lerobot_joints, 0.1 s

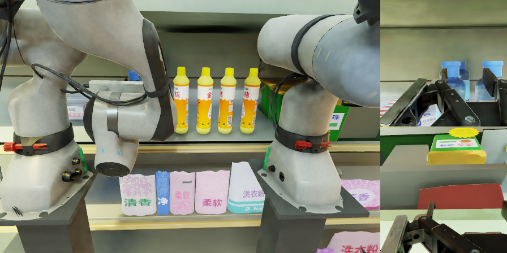R joints -16 -93 -34 -155 -23 95 -27, 141 -517 411, 50 -2 -86, 1 100 -1, 88. L joints 18 -38 -139 -170 58 102 -3, 228 128 202, 94 -1 33, -1 -100 0, 52. Camera -533 0 369, 92 -6 -38, -5 -100 2
{"right_j1.pos": -15.5, "right_j2.pos": -92.7, "right_j3.pos": -33.7, "right_j4.pos": -155.3, "right_j5.pos": -23.1, "right_j6.pos": 94.8, "right_j7.pos": -27.4, "right_grip.pos": 100, "left_j1.pos": 18.2, "left_j2.pos": -38.4, "left_j3.pos": -138.5, "left_j4.pos": -169.9, "left_j5.pos": 57.7, "left_j6.pos": 102.2, "left_j7.pos": -3.0, "left_grip.pos": 59}

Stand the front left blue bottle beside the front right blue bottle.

{"right_j1.pos": -15.5, "right_j2.pos": -92.7, "right_j3.pos": -33.7, "right_j4.pos": -155.3, "right_j5.pos": -23.1, "right_j6.pos": 94.8, "right_j7.pos": -27.4, "right_grip.pos": 100, "left_j1.pos": 18.5, "left_j2.pos": -36.7, "left_j3.pos": -138.6, "left_j4.pos": -169.9, "left_j5.pos": 57.2, "left_j6.pos": 101.5, "left_j7.pos": -2.1, "left_grip.pos": 59}
